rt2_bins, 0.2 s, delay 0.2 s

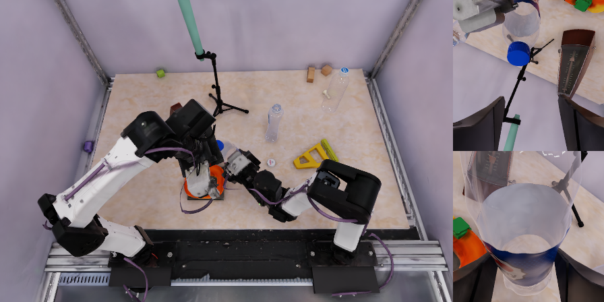R 287 17 120, 82 57 -6, 55 -75 37, 58. L 233 98 304, 33 -28 -90, -23 90 -36, 58. Camera -170 12 966, 49 3 -87, 0 -100 -3

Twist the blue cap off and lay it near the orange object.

0 128 129 128 128 128 128 204 128 128 128 128 128 128 86
